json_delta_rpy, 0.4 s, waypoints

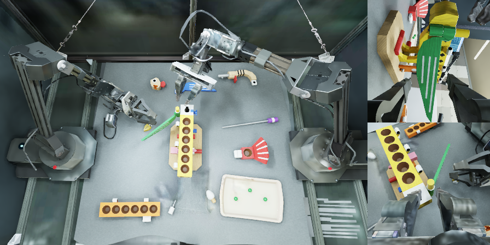R 154 39 166, -61 34 -72, 49 87 -1, 23. L 114 143 93, -58 -81 -1, 6 -5 100, 47. Camera -146 29 828, 32 1 -95, 1 -100 0

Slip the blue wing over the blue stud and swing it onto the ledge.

{"right": {"position": {"x": 1.2, "y": 0.7, "z": 8.0}, "rotation": {"roll": 0.8, "pitch": -0.4, "yaw": -0.6}, "grip": 0.39}, "left": {"position": {"x": 1.5, "y": 0.7, "z": -0.1}, "rotation": {"roll": 0.1, "pitch": 0.0, "yaw": 0.3}, "grip": 0.80}}
